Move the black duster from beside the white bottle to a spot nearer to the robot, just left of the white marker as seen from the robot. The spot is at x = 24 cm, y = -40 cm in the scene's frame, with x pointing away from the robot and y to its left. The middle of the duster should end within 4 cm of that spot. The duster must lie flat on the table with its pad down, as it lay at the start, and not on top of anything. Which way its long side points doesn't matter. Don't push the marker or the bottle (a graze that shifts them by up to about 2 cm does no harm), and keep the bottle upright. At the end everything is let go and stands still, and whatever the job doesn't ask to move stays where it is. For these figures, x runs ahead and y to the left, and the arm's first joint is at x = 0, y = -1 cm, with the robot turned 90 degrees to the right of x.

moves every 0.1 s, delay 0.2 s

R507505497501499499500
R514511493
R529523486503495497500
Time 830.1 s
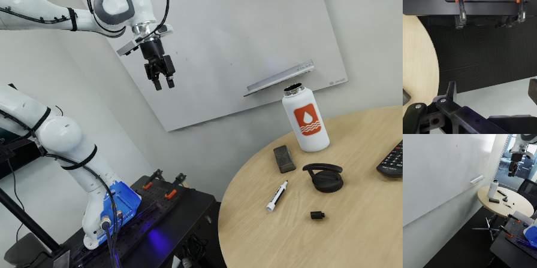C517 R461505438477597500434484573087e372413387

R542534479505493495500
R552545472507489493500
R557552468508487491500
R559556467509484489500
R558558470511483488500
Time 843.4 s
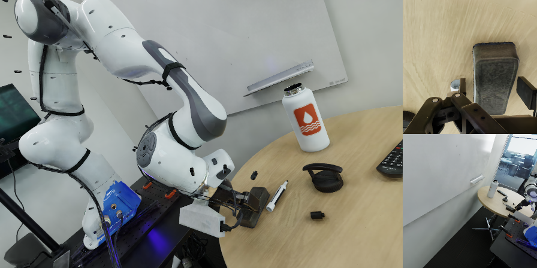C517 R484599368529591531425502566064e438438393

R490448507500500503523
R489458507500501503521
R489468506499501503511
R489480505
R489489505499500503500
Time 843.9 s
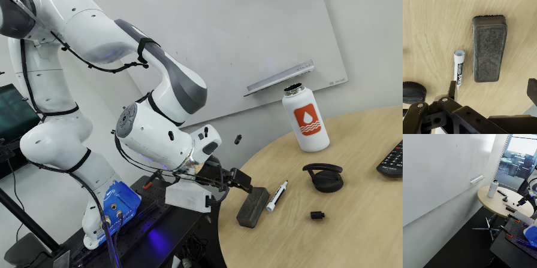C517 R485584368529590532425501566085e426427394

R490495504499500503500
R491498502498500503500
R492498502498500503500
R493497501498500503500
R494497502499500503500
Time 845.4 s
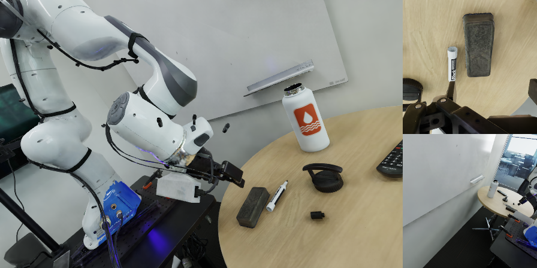C517 R482579369527591531425500566087e420423395

hold
hold
hold
hold
hold
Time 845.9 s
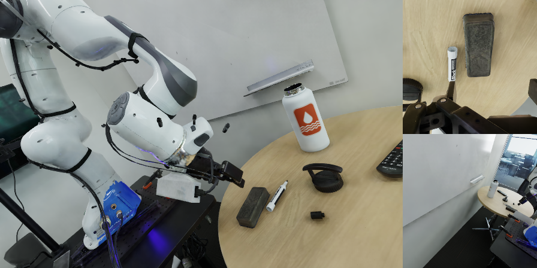C517 R482579369527591531425500566087e420423395

hold
hold
hold
hold
hold
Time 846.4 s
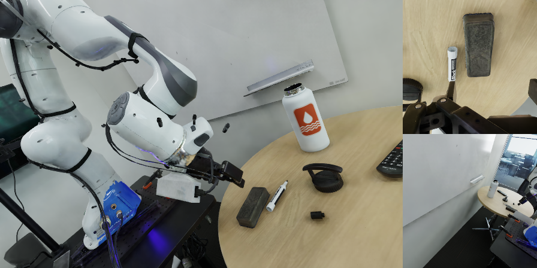C517 R482579369527591531425500566087e420423395

done
